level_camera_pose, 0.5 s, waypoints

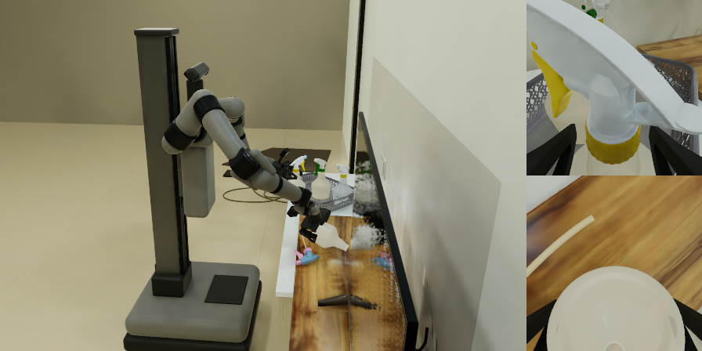R 211 836 1660, 26 86 43, 52 -50 69, 86. L 166 793 2178, 86 20 -46, -47 0 -88, 58. Base. Camera 892, 0 34 94, 100 0 0
R553709665526586543552450569086 L542698795586520454453500412058 B500500500

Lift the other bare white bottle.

R553709665526586543552450569041 L542698795586520453452500412059
